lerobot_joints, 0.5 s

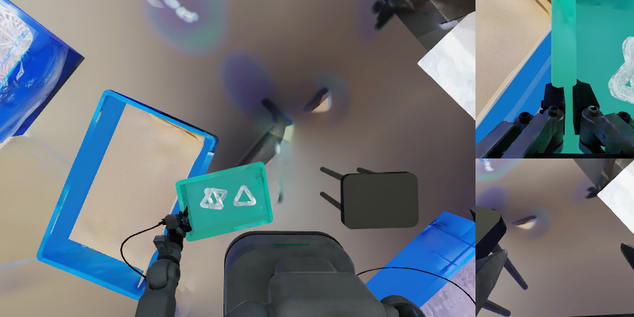R joints -126 39 109 92 42 -22 -75, 295 -584 542, 73 38 -57, 46 -89 0, 101. L joints 21 36 66 -128 -103 6 4, 235 439 352, 52 -13 -84, 17 -95 26, 6. Camera 548 275 1615, -10 -3 -99, 0 -100 3
{"right_j1.pos": -126.4, "right_j2.pos": 39.2, "right_j3.pos": 109.2, "right_j4.pos": 91.8, "right_j5.pos": 41.6, "right_j6.pos": -22.3, "right_j7.pos": -74.6, "right_grip.pos": 100, "left_j1.pos": 20.7, "left_j2.pos": 36.0, "left_j3.pos": 66.0, "left_j4.pos": -127.7, "left_j5.pos": -103.0, "left_j6.pos": 5.9, "left_j7.pos": 4.0, "left_grip.pos": 6}

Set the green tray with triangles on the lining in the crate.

{"right_j1.pos": -126.4, "right_j2.pos": 39.2, "right_j3.pos": 109.2, "right_j4.pos": 91.8, "right_j5.pos": 41.6, "right_j6.pos": -22.3, "right_j7.pos": -74.6, "right_grip.pos": 100, "left_j1.pos": 20.6, "left_j2.pos": 41.7, "left_j3.pos": 72.0, "left_j4.pos": -122.9, "left_j5.pos": -107.2, "left_j6.pos": 2.9, "left_j7.pos": 9.2, "left_grip.pos": 0}
